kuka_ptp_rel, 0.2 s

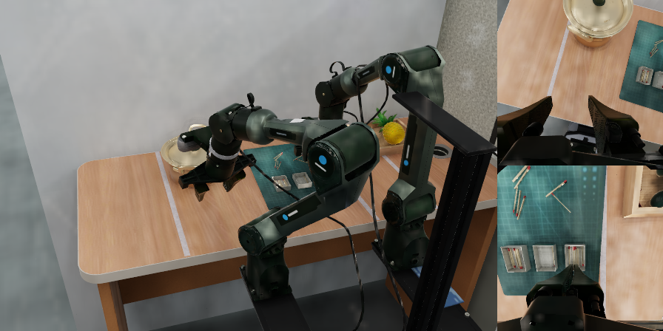R joints 13 96 -52 -1 52 18, 273 -90 38, 2 1 -100, -6 -100 -1, 1. L joints 26 51 -29 -6 52 13, 168 219 112, 37 10 -92, 27 -96 0, 60. Camera -690 379 734, 81 -23 -54, -27 -96 0

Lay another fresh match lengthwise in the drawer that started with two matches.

R: PTP_REL {A1 0.20, A2 0.47, A3 0.47, A4 -0.38, A5 0.06, A6 -0.29}
R: GRIP(0.0)
L: GRIP(60.2)
